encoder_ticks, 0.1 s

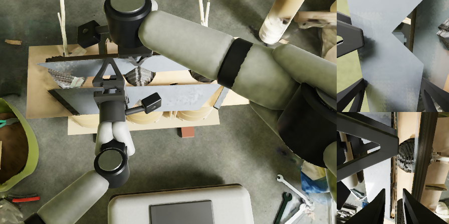R joints -62 -11 -64 -56 -19 55 -82, 491 101 141, -11 0 -99, 99 0 -11, 21. L joints -3 49 -48 -118 -50 47 18, 479 162 106, 99 0 -10, -10 0 -99, 70. Camera 198 81 713, 27 -7 -96, -8 -100 5
1348,1918,1320,1406,1837,2679,1112,21,2014,2606,1500,710,1485,2579,2258,70

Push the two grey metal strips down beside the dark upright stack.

1343,1913,1326,1417,1835,2674,1107,0,2014,2606,1500,710,1485,2579,2257,29
